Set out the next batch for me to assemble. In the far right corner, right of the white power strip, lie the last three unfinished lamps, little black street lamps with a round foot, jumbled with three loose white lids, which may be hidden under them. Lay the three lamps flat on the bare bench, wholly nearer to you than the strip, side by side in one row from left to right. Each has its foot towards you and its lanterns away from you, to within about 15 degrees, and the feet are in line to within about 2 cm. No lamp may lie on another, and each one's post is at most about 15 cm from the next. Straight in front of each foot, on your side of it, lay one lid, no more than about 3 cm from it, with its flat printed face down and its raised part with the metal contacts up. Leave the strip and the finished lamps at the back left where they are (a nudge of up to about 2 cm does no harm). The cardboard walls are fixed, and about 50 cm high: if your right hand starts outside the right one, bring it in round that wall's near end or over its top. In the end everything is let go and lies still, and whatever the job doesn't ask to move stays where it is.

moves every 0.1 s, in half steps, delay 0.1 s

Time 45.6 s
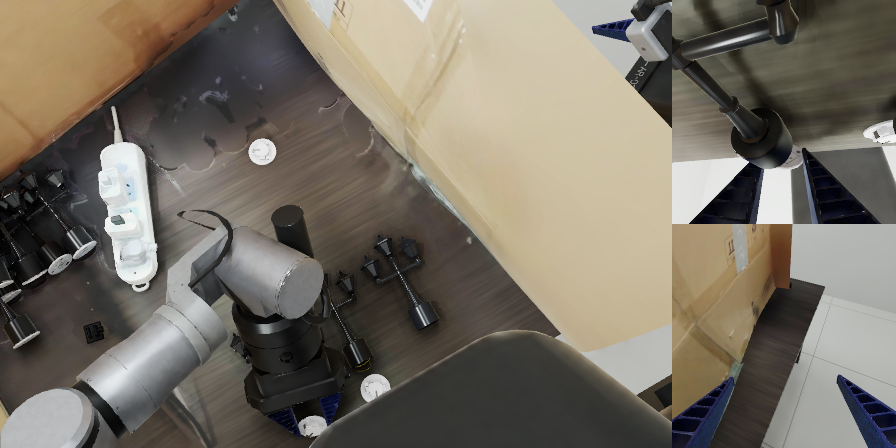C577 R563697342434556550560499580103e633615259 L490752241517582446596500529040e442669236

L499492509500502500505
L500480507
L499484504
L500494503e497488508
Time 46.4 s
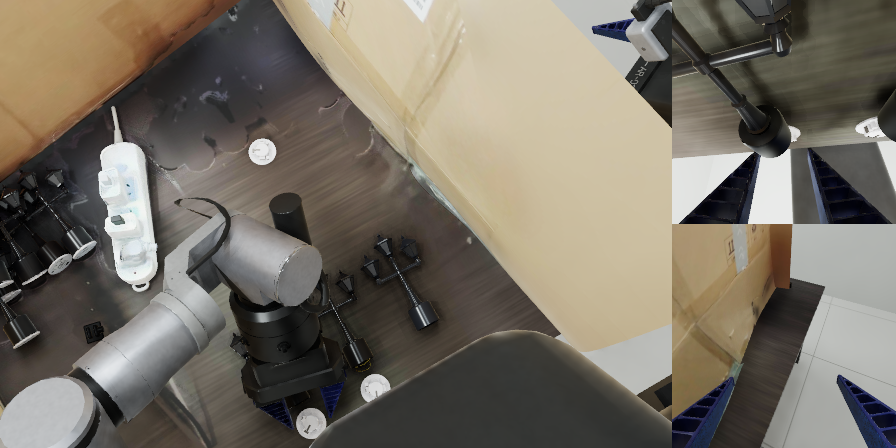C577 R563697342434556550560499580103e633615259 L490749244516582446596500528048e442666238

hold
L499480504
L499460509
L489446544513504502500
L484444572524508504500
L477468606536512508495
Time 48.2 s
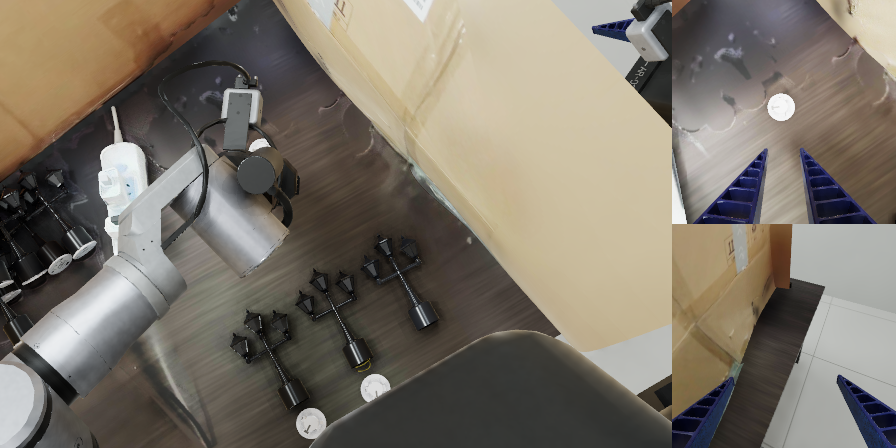C577 R563697342434556550560499580103e633615259 L472739326503588548600500494033e437654242

L498506506
L504504498
L504504498
L504504498
L503504500
L503504500
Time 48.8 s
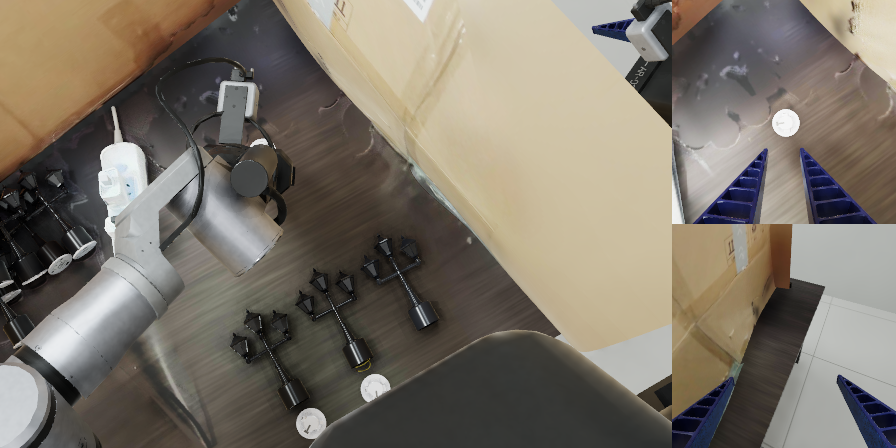C577 R563697342434556550560499580103e633615259 L471739329504586551600500493033e437656241

hold
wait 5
L502522511500504500500
L503544524497506500500
L498552523
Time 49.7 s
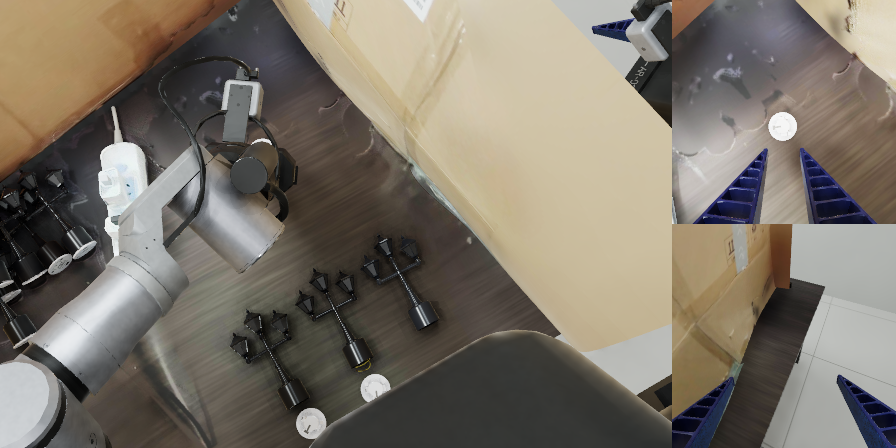C577 R563697342434556550560499580103e633615259 L472742330505586551599500490033e440657242

L494544525499502502500
L495534518
L494524513
L496516509
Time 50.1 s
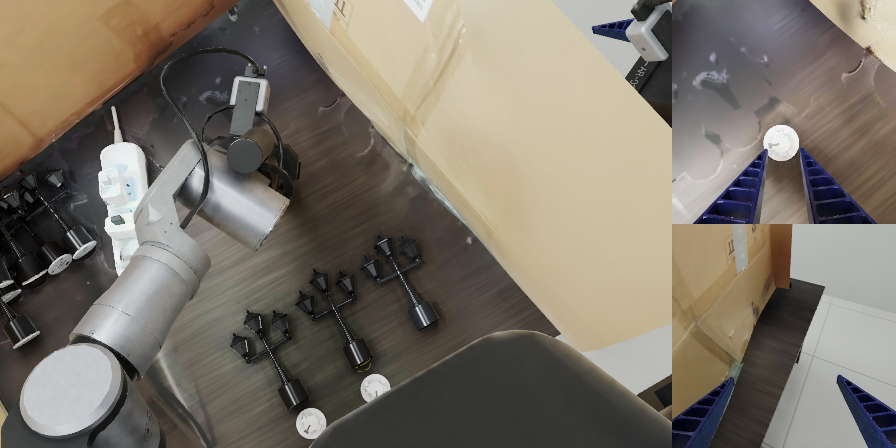C577 R563697342434556550560499580103e633615259 L473751335506586550599500488033e450660245

L498512506
L498506503500498500494
L497502500500498500494
L499498502500500500488
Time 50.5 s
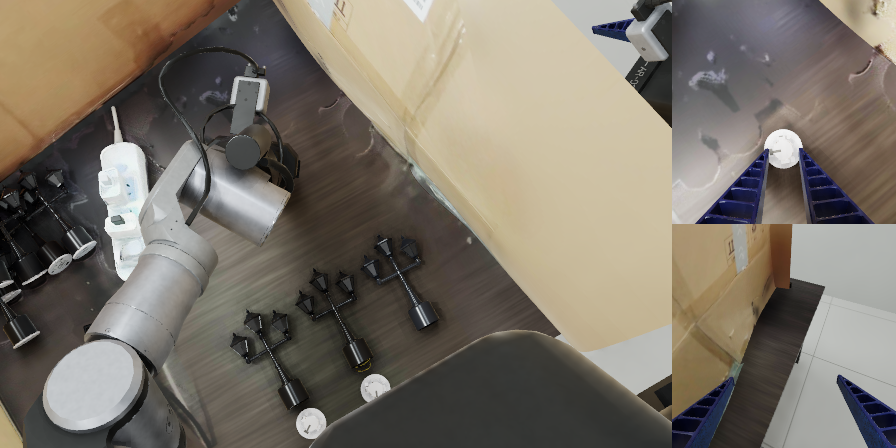C577 R563697342434556550560499580103e633615259 L472753336506586550599500488030e453661246

L499498502500500500488
L499498502500500500488
L500498500500500500489
L500498500500500500494
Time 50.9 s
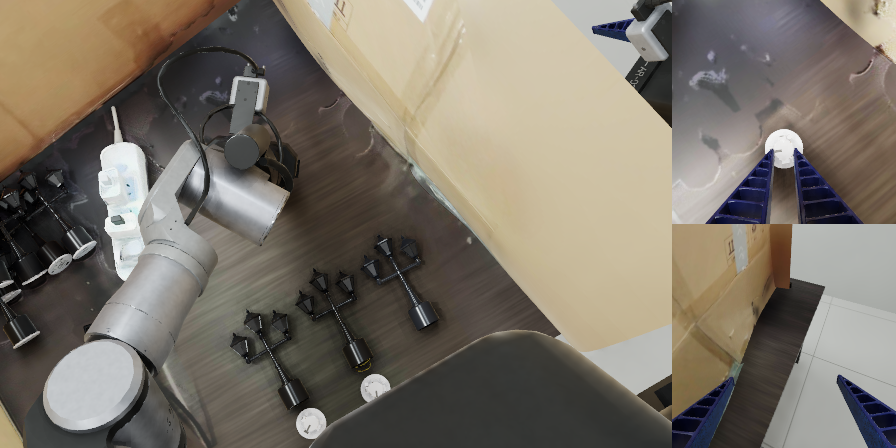C577 R563697342434556550560499580103e633615259 L472753336506587550599500488020e453661246

L499498502500500500494
L496488502500498500494
L497476500500498500504
L498460503
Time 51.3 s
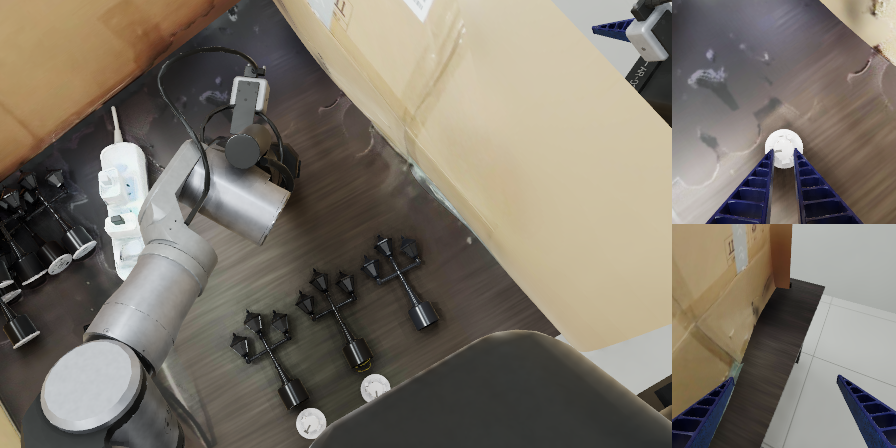C577 R563697342434556550560499580103e633615259 L473752335506587549599500489020e452661246

L498452503
L499468504
L499486504
L498496503
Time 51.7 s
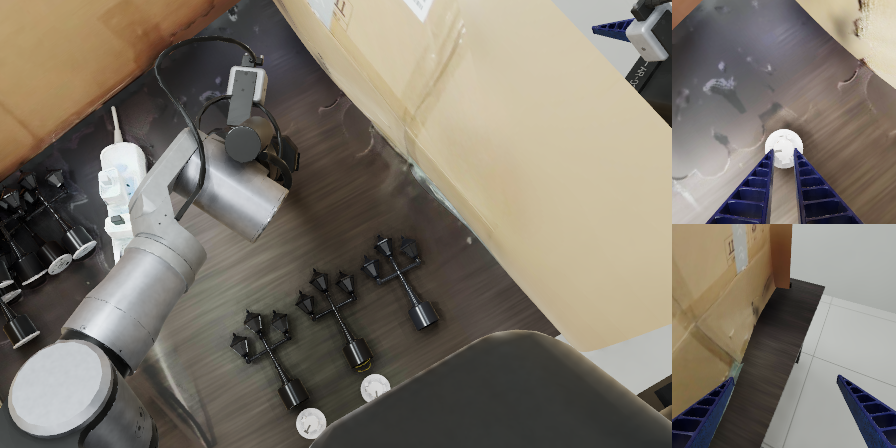C577 R563697342434556550560499580103e633615259 L473746335506587550599500489020e448658246

L496496502
L498496503
L498496503
L498496503
L499496502
L499496502
L499496502
L496496502
L496496502
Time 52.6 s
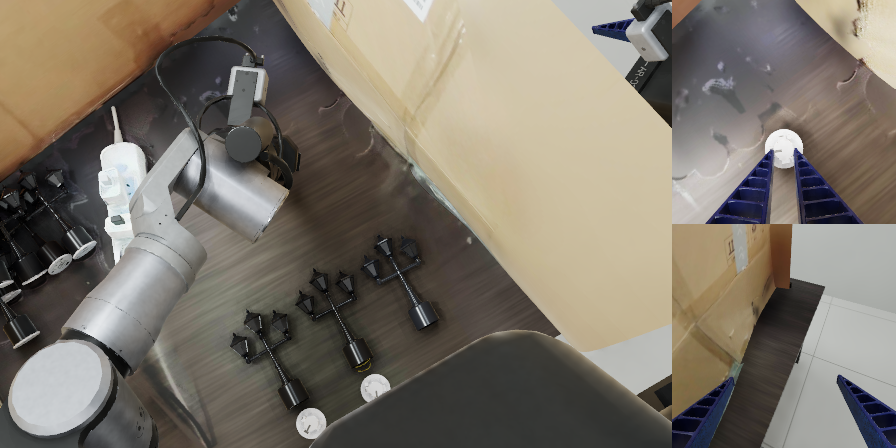C577 R563697342434556550560499580103e633615259 L473745335506587550599500489021e447657245

L495496504
L519482479499520502500
L544466455499538502500
L574474425499558502500
L594486404496572502500
L597496392495576504500
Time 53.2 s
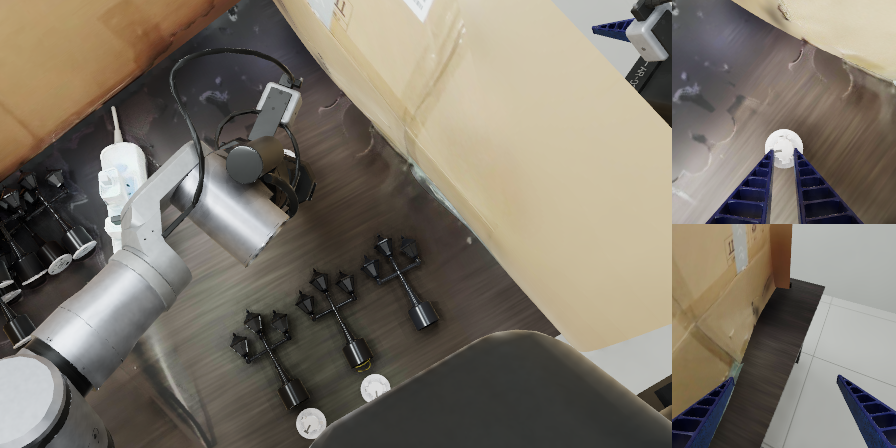C577 R563697342434556550560499580103e633615259 L484741324520587545591501457021e439655243

L594494393498576503500
L591490390498576503500e486508488
L588486391499574502500e497510493
L591486390498572499500
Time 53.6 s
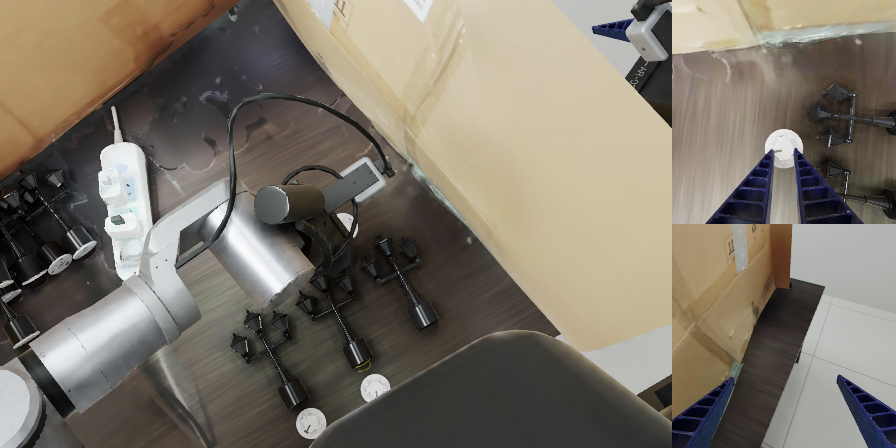C577 R563697342434556550560499580103e633615259 L503739302538589526553502415021e435655241

L585486391499574502500
L585492396498576503500
L583498402498576503500e550512523
L574522415498570503500e564526520
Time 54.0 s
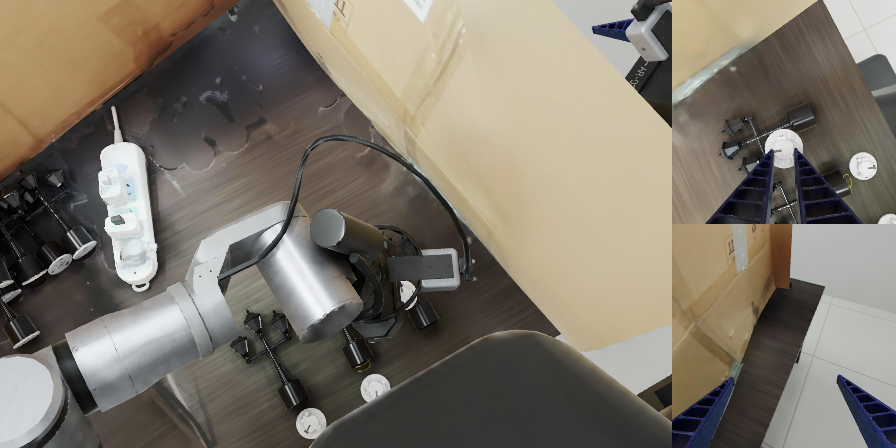C577 R563697342434556550560499580103e633615259 L521737280544590501500501400021e440655243

L569542429499562502500
L538556456499540504500
L518558478498520503500
L503546492499506502500
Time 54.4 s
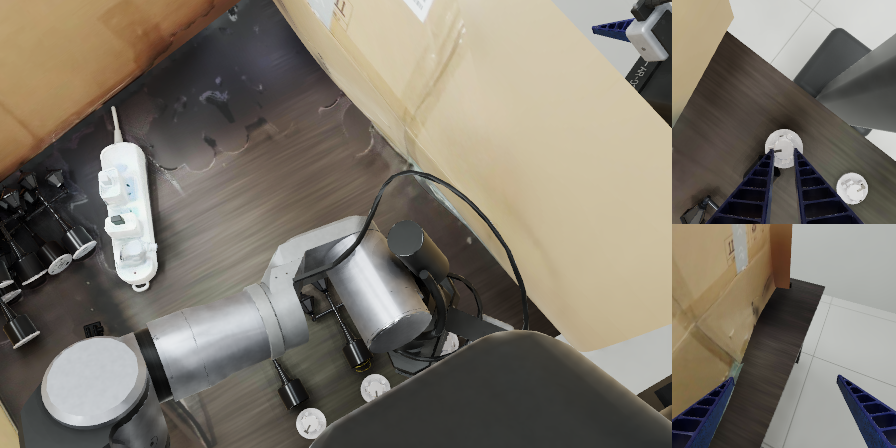C577 R563697342434556550560499580103e633615259 L533745267540590485463501407021e452660246

L502530494
L501518498
L501512498
L500508500500502500514
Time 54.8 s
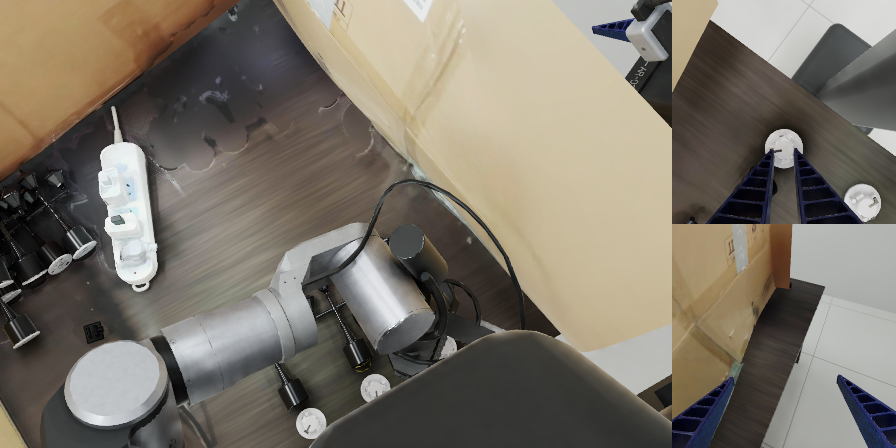C577 R563697342434556550560499580103e633615259 L533751267540590484461500408021e455663245

L500506500500502500509e504490508
Le503490507
hold
hold
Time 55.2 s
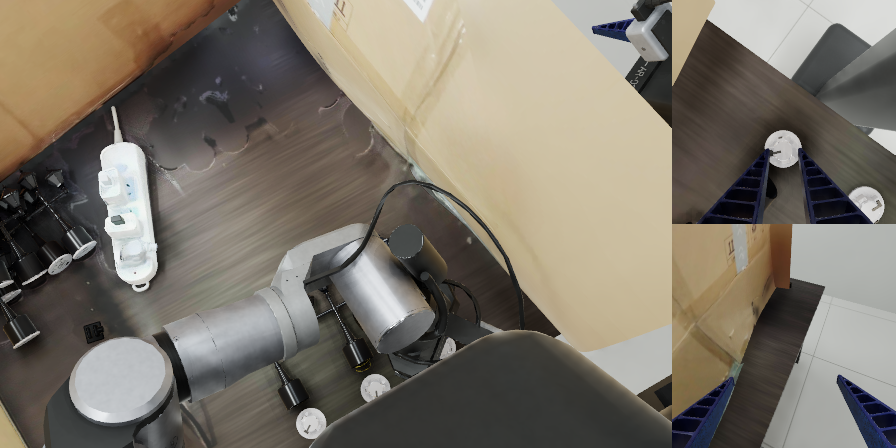C577 R563697342434556550560499580103e633615259 L533752266540590483461500408030e455662246

hold
L493478503
L489456505
L486424510
L483406507
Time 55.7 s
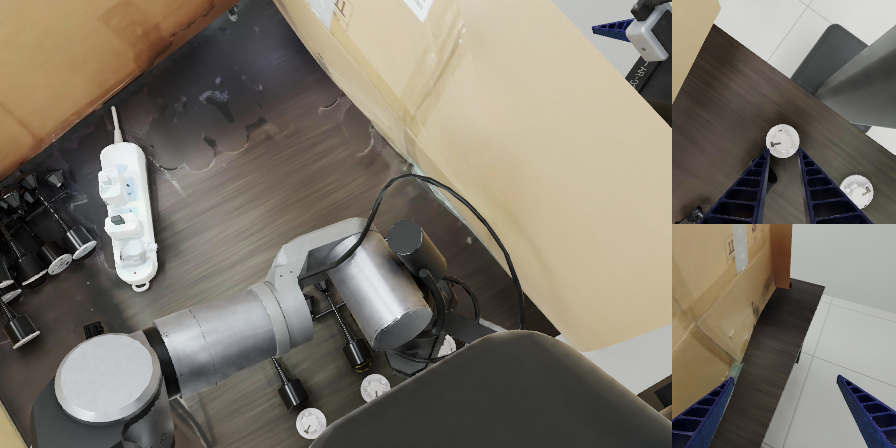C577 R563697342434556550560499580103e633615259 L532746267539590483461500408030e453659247

L484410509
L487426508
L494460505
L498486503
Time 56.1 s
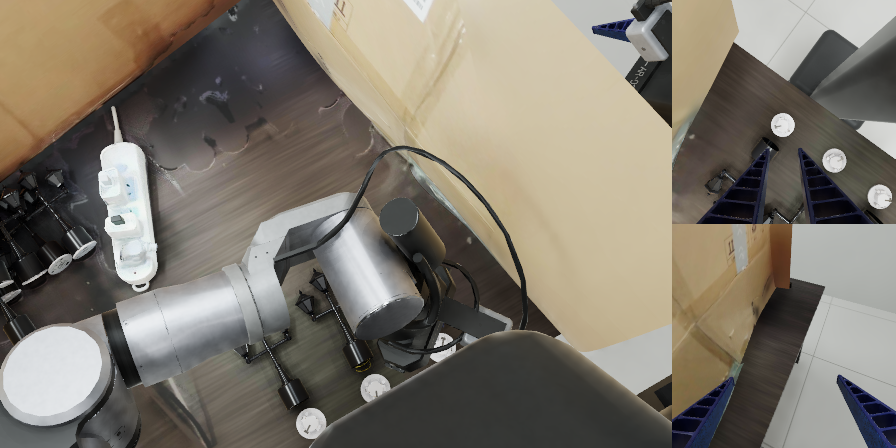C577 R563697342434556550560499580103e633615259 L529730268539590483461500408030e447651249

hold
hold
hold
hold
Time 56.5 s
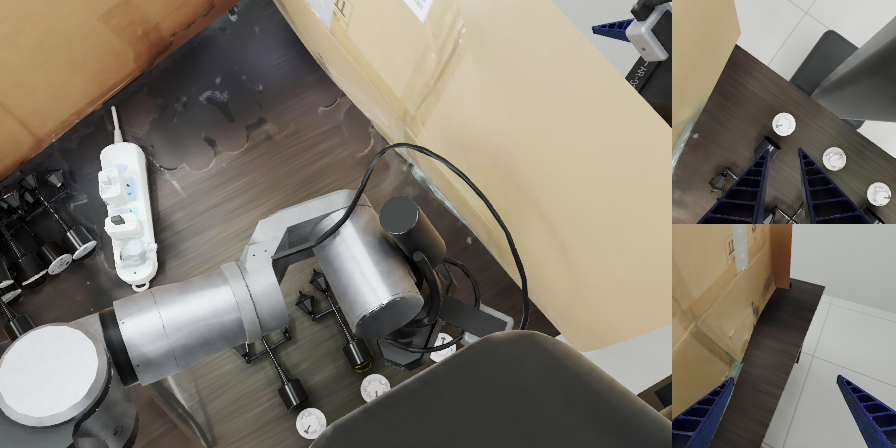C577 R563697342434556550560499580103e633615259 L529729268539590483461500408030e447650249

hold
hold
hold
hold
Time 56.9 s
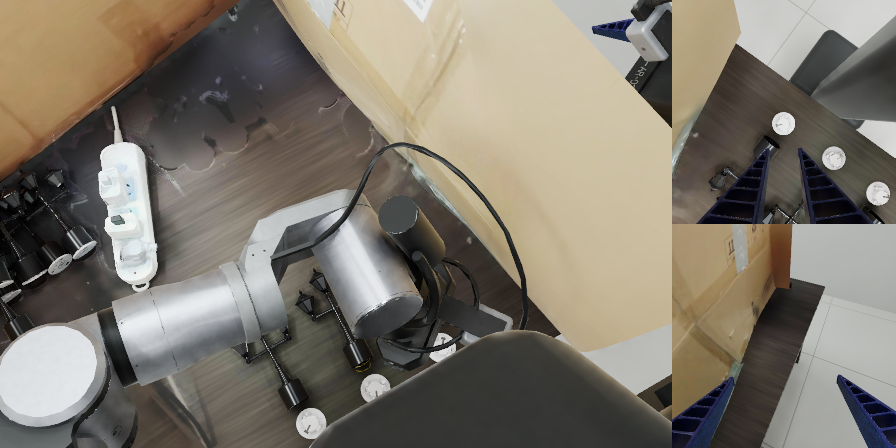C577 R563697342434556550560499580103e633615259 L529729268539590483461500408030e447650249

hold
hold
hold
hold
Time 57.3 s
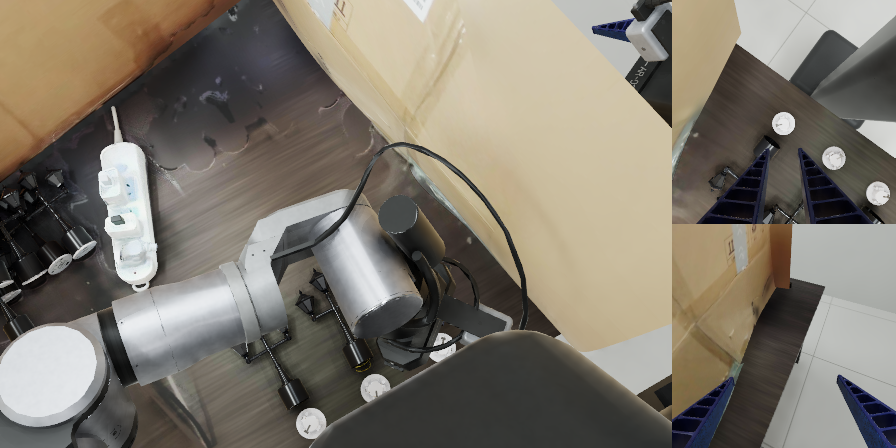C577 R563697342434556550560499580103e633615259 L529729268539590483461500408030e447650249

hold
hold
hold
hold
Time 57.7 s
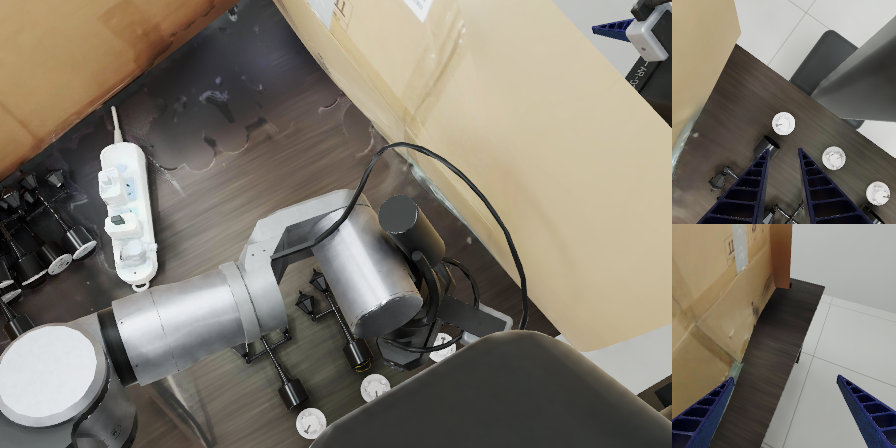C577 R563697342434556550560499580103e633615259 L529729268539590483461500408030e447650249

done
